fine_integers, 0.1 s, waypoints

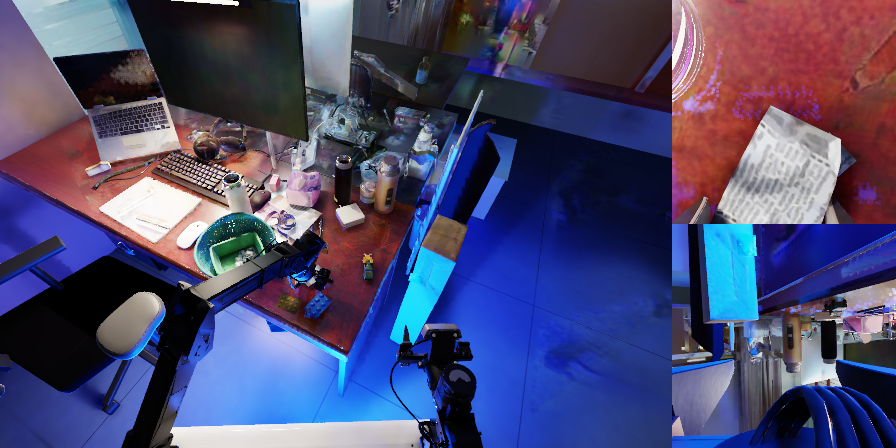R 238 -301 88, 96 1 -27, 0 100 4, 88. L 436 -14 16, 35 -15 -92, -40 -92 -1, 53. Camera -58 -69 839, 65 -3 -76, -3 -100 1
23821,-30127,8814,274,18410,320,8767,43582,-1387,1587,29447,-6220,5916,5347

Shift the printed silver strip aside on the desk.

23823,-30126,8811,274,18410,324,8780,43279,-2121,3245,29441,-6230,5911,2920
